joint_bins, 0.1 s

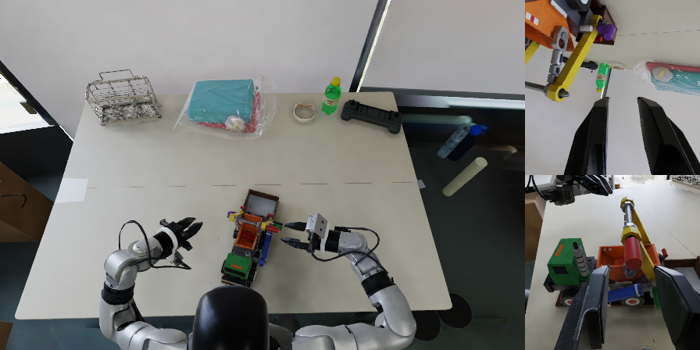R joints -23 -79 25 -8 70 4 53, 275 -113 166, 28 93 -24, 95 -31 -6, 34. L joints -29 52 14 -24 97 -78 -3, 314 128 152, 64 -57 -51, 55 81 -21, 23. Camera -5 -37 995, 48 -2 -88, -3 -100 1

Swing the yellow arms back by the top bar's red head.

128 129 128 129 127 127 129 105 128 129 126 127 127 131 128 73
